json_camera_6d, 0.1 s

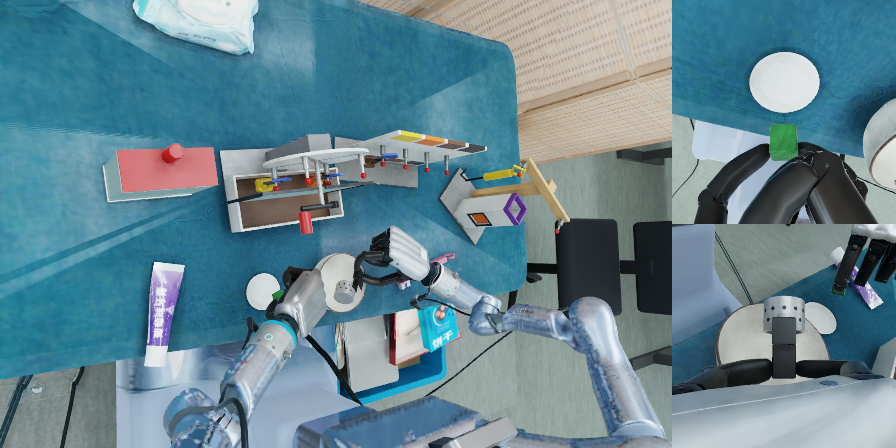R 43 93 883, -89 46 0, -37 -70 -62, 17, tips -6 99 109, -24 113 138, -25 80 84, -39 82 69, -57 80 61. L -94 131 795, -40 33 85, 77 -37 51, 17, tips 24 95 110, 55 110 137, 46 80 85, 53 84 62, 67 80 48. Camera 797, 55 -5 -83
{"right": {"position": [0.043, 0.093, 0.883], "rotation": [0.282, 0.550, -0.786, -0.366, -0.696, -0.618], "gripper": 0.017, "thumb": [-0.006, 0.099, 0.109], "index": [-0.024, 0.113, 0.138], "middle": [-0.025, 0.080, 0.084], "ring": [-0.039, 0.082, 0.069], "little": [-0.057, 0.080, 0.061]}, "left": {"position": [-0.094, 0.131, 0.795], "rotation": [-0.487, -0.866, 0.109, 0.775, -0.372, 0.512], "gripper": 0.017, "thumb": [0.024, 0.095, 0.110], "index": [0.055, 0.110, 0.137], "middle": [0.046, 0.080, 0.085], "ring": [0.053, 0.084, 0.062], "little": [0.067, 0.080, 0.048]}}

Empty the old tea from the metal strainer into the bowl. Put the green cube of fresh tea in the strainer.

{"right": {"position": [0.042, 0.091, 0.888], "rotation": [0.395, 0.451, -0.800, -0.353, -0.730, -0.586], "gripper": 0.000, "thumb": [-0.006, 0.099, 0.109], "index": [-0.024, 0.113, 0.138], "middle": [-0.025, 0.080, 0.084], "ring": [-0.039, 0.082, 0.069], "little": [-0.057, 0.080, 0.061]}, "left": {"position": [-0.093, 0.131, 0.795], "rotation": [-0.487, -0.867, 0.108, 0.775, -0.372, 0.511], "gripper": 0.000, "thumb": [0.024, 0.095, 0.110], "index": [0.055, 0.110, 0.137], "middle": [0.046, 0.080, 0.085], "ring": [0.053, 0.084, 0.062], "little": [0.067, 0.080, 0.048]}}
